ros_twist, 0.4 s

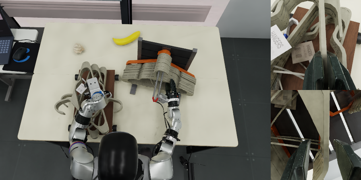R 415 -216 168, 98 12 16, -9 -43 90, 33. L 387 158 148, 71 25 -66, 33 -94 0, 5. Camera -11 -45 1102, 38 0 -93, 1 -100 0

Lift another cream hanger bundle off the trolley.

right_twist: {linear: {x: -0.123, y: 0.019, z: 0.039}, angular: {x: -0.10, y: 0.01, z: 0.16}}
right_gripper: {position: 0.034}
left_twist: {linear: {x: 0.027, y: -0.015, z: 0.104}, angular: {x: 0.25, y: -0.17, z: -0.18}}
left_gripper: {position: 0.000}
